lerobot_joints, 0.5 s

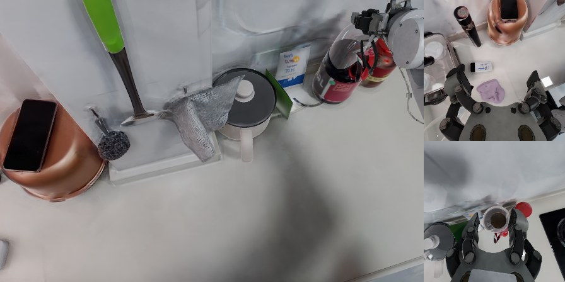R joints -24 -40 56 -71 -38 20 56, 657 -492 296, 77 -21 -60, -25 -97 0, 65. L joints 101 -53 -144 -121 12 -31 -81, 355 446 303, 74 -30 -60, -38 -93 -1, 121. Camera 234 -10 866, 38 -11 -92, -28 -96 0
{"right_j1.pos": -24.4, "right_j2.pos": -40.0, "right_j3.pos": 56.3, "right_j4.pos": -71.4, "right_j5.pos": -38.4, "right_j6.pos": 19.7, "right_j7.pos": 56.4, "right_grip.pos": 54, "left_j1.pos": 101.2, "left_j2.pos": -52.8, "left_j3.pos": -144.0, "left_j4.pos": -120.6, "left_j5.pos": 11.8, "left_j6.pos": -31.2, "left_j7.pos": -80.8, "left_grip.pos": 100}

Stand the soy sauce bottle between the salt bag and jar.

{"right_j1.pos": -30.9, "right_j2.pos": -25.0, "right_j3.pos": 62.8, "right_j4.pos": -97.5, "right_j5.pos": -32.6, "right_j6.pos": 31.1, "right_j7.pos": 67.7, "right_grip.pos": 54, "left_j1.pos": 101.2, "left_j2.pos": -52.8, "left_j3.pos": -144.0, "left_j4.pos": -120.6, "left_j5.pos": 11.8, "left_j6.pos": -31.2, "left_j7.pos": -80.8, "left_grip.pos": 100}
